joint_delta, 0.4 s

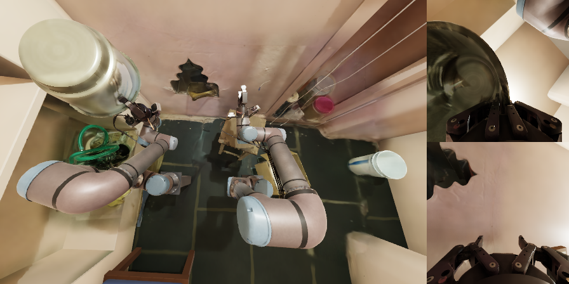R joints 89 -97 130 -51 85 -89, 564 -166 514, 95 6 30, -30 1 95, 88. L joints 76 -91 140 -145 95 -29, 340 339 725, -11 -6 99, -68 -72 -12, 7. Camera 71 -22 1146, 25 2 -97, 4 -100 -1

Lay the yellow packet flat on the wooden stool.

R575686354503558499500 L500500500500500500493
